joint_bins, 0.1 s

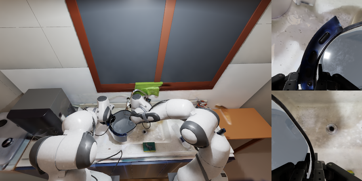R joints 0 18 36 -121 -12 132 44, 456 27 143, -5 -1 -100, -2 -100 1, 12. L joints -12 -5 9 -145 2 138 -24, 443 281 157, -3 2 -100, 30 -95 -3, 33. Camera -89 55 1134, 70 -3 -72, -4 -100 0

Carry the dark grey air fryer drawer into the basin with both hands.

124 128 128 128 128 128 115 0 126 127 124 127 127 128 115 0
